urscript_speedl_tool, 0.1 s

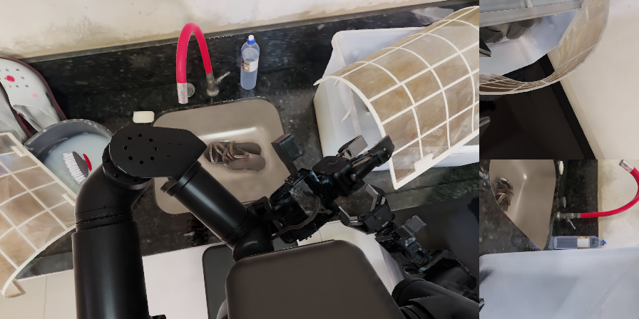R 324 694 115, -56 17 81, 82 0 57, 107. L 260 424 167, 77 -11 63, 19 -90 -39, 63. Camera 775, 0 95 30, 100 0 0

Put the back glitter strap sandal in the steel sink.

speedl(in_tool([0.000, 0.000, 0.000, 0.00, 0.00, 0.00]), a=5) # right
rq_move(0) # right
speedl(in_tool([0.112, 0.011, -0.189, -0.06, 0.05, 0.06]), a=5) # left
rq_move(89) # left
